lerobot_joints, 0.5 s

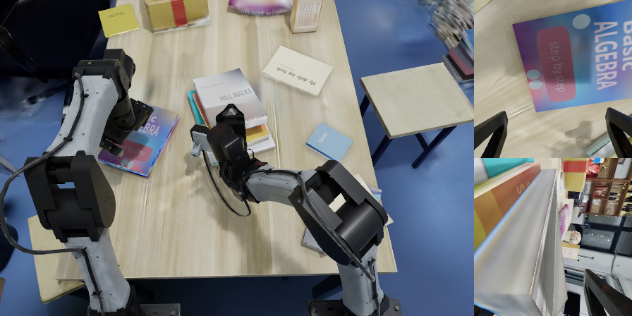R joints 41 118 65 31 39 -81, 468 18 118, 96 0 -28, 28 8 96, 63. L joints 1 119 109 -77 -7 -61, 412 275 121, 5 12 -99, 88 -48 -1, 98. Camera -35 9 842, 47 0 -88, -2 -100 -1
{"right_j1.pos": 41.2, "right_j2.pos": 117.5, "right_j3.pos": 65.2, "right_j4.pos": 30.7, "right_j5.pos": 39.4, "right_j6.pos": -80.6, "right_grip.pos": 64, "left_j1.pos": 0.8, "left_j2.pos": 119.1, "left_j3.pos": 108.8, "left_j4.pos": -76.7, "left_j5.pos": -7.1, "left_j6.pos": -60.7, "left_grip.pos": 99}

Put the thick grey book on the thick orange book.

{"right_j1.pos": 43.1, "right_j2.pos": 112.0, "right_j3.pos": 62.5, "right_j4.pos": 12.1, "right_j5.pos": 36.7, "right_j6.pos": -73.1, "right_grip.pos": 64, "left_j1.pos": -6.8, "left_j2.pos": 124.6, "left_j3.pos": 110.1, "left_j4.pos": -74.3, "left_j5.pos": -9.8, "left_j6.pos": -73.1, "left_grip.pos": 100}
